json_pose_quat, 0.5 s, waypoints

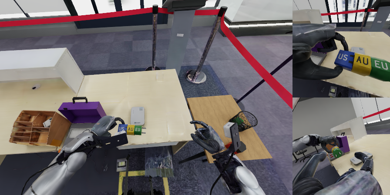R 375 -217 189, 34 94 5, 88 -30 -36, 60, tips 73 74 133, 62 152 132, 38 110 68, 21 117 74, -1 120 70. L 409 98 124, 9 -54 -84, -98 10 -17, 44, tips 54 -92 137, 44 -153 138, 17 -116 74, -1 -125 83, -22 -128 77. Camera 227 -33 638, 58 1 -82, -3 -100 -3
{"right": {"position": [0.375, -0.217, 0.189], "rotation": [0.518, -0.629, -0.286, -0.505], "gripper": 0.060, "thumb": [0.073, 0.074, 0.133], "index": [0.062, 0.152, 0.132], "middle": [0.038, 0.110, 0.068], "ring": [0.021, 0.117, 0.074], "little": [-0.001, 0.120, 0.070]}, "left": {"position": [0.409, 0.098, 0.124], "rotation": [0.145, 0.624, -0.729, 0.244], "gripper": 0.044, "thumb": [0.054, -0.092, 0.137], "index": [0.044, -0.153, 0.138], "middle": [0.017, -0.116, 0.074], "ring": [-0.001, -0.125, 0.083], "little": [-0.022, -0.128, 0.077]}}

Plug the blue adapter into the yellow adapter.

{"right": {"position": [0.357, -0.270, 0.171], "rotation": [0.440, -0.699, -0.272, -0.494], "gripper": 0.067, "thumb": [0.073, 0.072, 0.134], "index": [0.063, 0.153, 0.132]}, "left": {"position": [0.414, 0.145, 0.072], "rotation": [0.189, 0.608, -0.751, 0.172], "gripper": 0.030, "index": [0.044, -0.154, 0.138]}}
